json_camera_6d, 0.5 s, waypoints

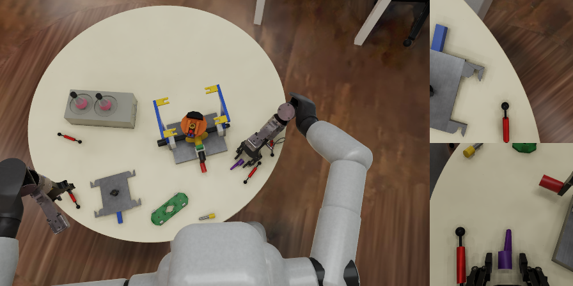R 101 63 1204, -58 67 46, -68 -71 19, 36. L -512 174 1107, 2 33 95, -81 55 -17, 33. Camera 1176, -2 -33 -94
{"right": {"position": [0.101, 0.063, 1.204], "rotation": [-0.451, 0.206, -0.868, -0.680, -0.709, 0.185], "gripper": 0.036}, "left": {"position": [-0.512, 0.174, 1.107], "rotation": [0.580, 0.766, -0.276, -0.814, 0.554, -0.173], "gripper": 0.033}}

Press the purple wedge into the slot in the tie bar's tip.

{"right": {"position": [0.102, 0.064, 1.204], "rotation": [-0.451, 0.204, -0.869, -0.679, -0.711, 0.185], "gripper": 0.000}, "left": {"position": [-0.512, 0.174, 1.107], "rotation": [0.579, 0.767, -0.276, -0.815, 0.552, -0.174], "gripper": 0.032}}
